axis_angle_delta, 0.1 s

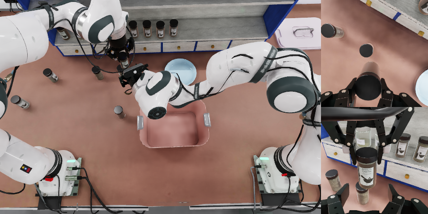R 426 174 194, 80 39 -45, 44 -90 1, 72. L 471 203 229, -1 0 -100, 50 -87 0, 44. Camera -88 27 1045, 35 0 -94, -1 -100 -1

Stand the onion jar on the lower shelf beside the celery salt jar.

right position: 2.8 2.1 -0.9; rotation: 0.04 0.84 0.55 0.7; gripper: 7.2
left gripper: 0.4
